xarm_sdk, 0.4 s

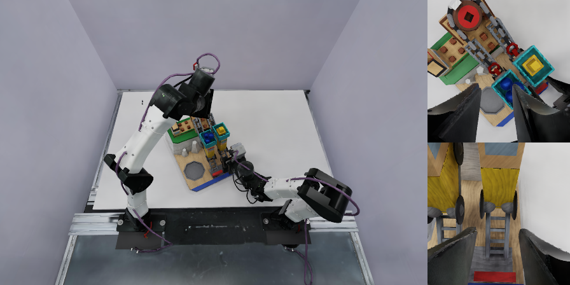R 264 -62 92, 87 43 -22, 45 -89 1, 45. L 328 46 342, 69 -20 -69, -25 -97 2, 37. Camera -173 14 950, 51 -2 -86, -1 -100 1
right.set_servo_cartesian([263.8, -62.1, 92.3, 176.6, -77.3, 29.9])
right.set_gripper_position(426)
left.set_servo_cartesian([328.0, 46.2, 342.0, 178.4, -46.2, -13.6])
left.set_gripper_position(347)

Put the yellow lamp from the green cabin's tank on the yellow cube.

right.set_servo_cartesian([249.5, -69.8, 95.5, 177.8, -77.9, 28.8])
right.set_gripper_position(425)
left.set_servo_cartesian([328.2, 42.9, 332.8, 179.8, -44.4, -14.6])
left.set_gripper_position(333)
